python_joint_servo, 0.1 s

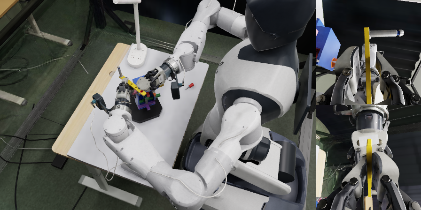R joints -7 -63 -1 -116 -86 2 28, 394 179 380, 45 89 -1, 17 -7 98, 7. L joints 24 -20 -16 -98 -85 3 -46, 466 155 367, 30 -95 -11, 16 -6 98, 23. Camera 110 743 1244, 19 -51 -84, -94 -35 0
right.servo_j([-0.129, -1.099, -0.023, -2.031, -1.503, 0.032, 0.486])
right.gripper.move(0.007)
left.servo_j([0.414, -0.350, -0.281, -1.705, -1.478, 0.044, -0.809])
left.gripper.move(0.023)

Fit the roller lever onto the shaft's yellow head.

right.gripper.move(0.000)
left.servo_j([0.413, -0.358, -0.280, -1.705, -1.476, 0.046, -0.804])
left.gripper.move(0.022)
